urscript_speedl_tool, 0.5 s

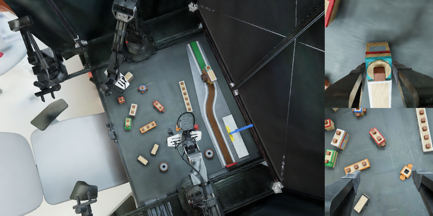R 72 1073 127, -26 72 64, 97 18 19, 62. L -227 1305 408, 0 100 0, -76 0 65, 31. Camera 1349, 1 98 20, 100 -1 0

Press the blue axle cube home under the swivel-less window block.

speedl(in_tool([0.000, 0.000, 0.000, 0.00, 0.00, 0.00]), a=5) # right
rq_move(0) # right
speedl(in_tool([0.003, 0.000, 0.000, 0.00, 0.00, 0.00]), a=5) # left
rq_move(64) # left
